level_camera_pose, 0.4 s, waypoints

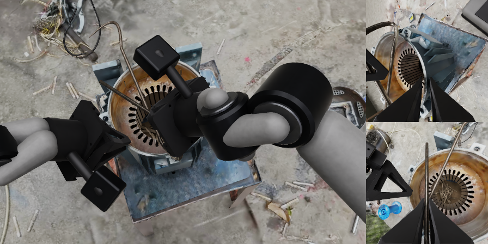R -32 471 141, -57 80 18, 65 30 70, 8. L -88 506 111, 59 80 14, -57 53 -62, 13. Camera 713, 2 96 28, 100 -2 0
R492618285443580518565530570008 L478627278559580514443553438013

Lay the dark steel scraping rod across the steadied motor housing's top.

R492620285442580518565531570000 L478627278558580515443553437000
